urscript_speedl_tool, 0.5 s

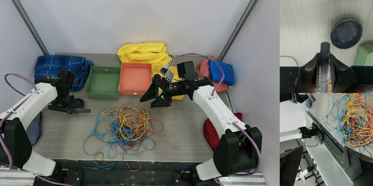R 55 638 376, -85 51 14, 53 84 15, 79. L -322 759 390, -33 94 12, 7 -10 99, 19. Camera 866, 2 84 55, 100 -2 0

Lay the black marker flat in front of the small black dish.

speedl(in_tool([0.000, 0.000, 0.000, 0.00, 0.00, 0.00]), a=5) # right
rq_move(35) # right
speedl(in_tool([0.001, 0.000, 0.041, 0.09, 0.06, -0.02]), a=5) # left
rq_move(255) # left
